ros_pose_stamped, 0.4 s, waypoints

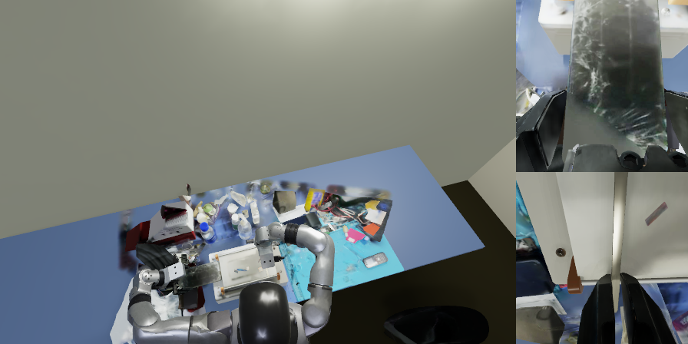R 276 -6 115, 14 3 -99, -14 99 1, 6. L 181 267 105, 13 -67 -73, -98 -19 -1, 72. Camera -87 11 1150, 56 -2 -82, -6 -100 -2
right_pose: {position: {x: 0.2758, y: -0.0064, z: 0.1147}, orientation: {x: -0.068, y: 0.995, z: 0.010, w: 0.073}}
right_gripper: {position: 0.0064}
left_pose: {position: {x: 0.1812, y: 0.2674, z: 0.1048}, orientation: {x: 0.718, y: -0.593, z: 0.283, w: 0.229}}
left_gripper: {position: 0.0723}

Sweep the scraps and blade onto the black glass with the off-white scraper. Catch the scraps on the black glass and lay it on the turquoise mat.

right_pose: {position: {x: 0.2755, y: -0.0047, z: 0.1137}, orientation: {x: -0.066, y: 0.995, z: 0.011, w: 0.077}}
right_gripper: {position: 0.0000}
left_pose: {position: {x: 0.1811, y: 0.2675, z: 0.1046}, orientation: {x: 0.718, y: -0.593, z: 0.283, w: 0.229}}
left_gripper: {position: 0.0597}
